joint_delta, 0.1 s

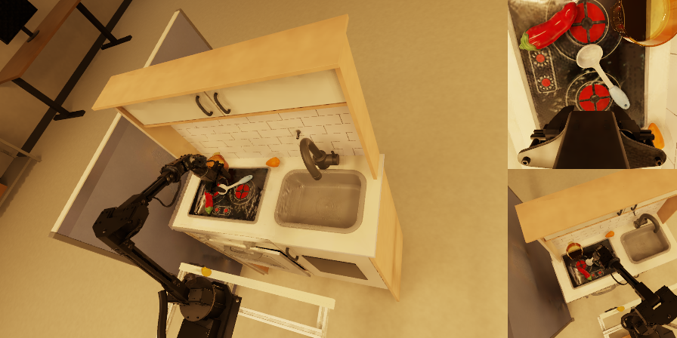R joints 14 14 19 -3 50 -70, 323 71 87, 12 -2 -99, 99 -7 12, 37. Camera 16 -499 744, 40 54 -74, 29 -84 -46

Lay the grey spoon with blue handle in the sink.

R489536453479530417499
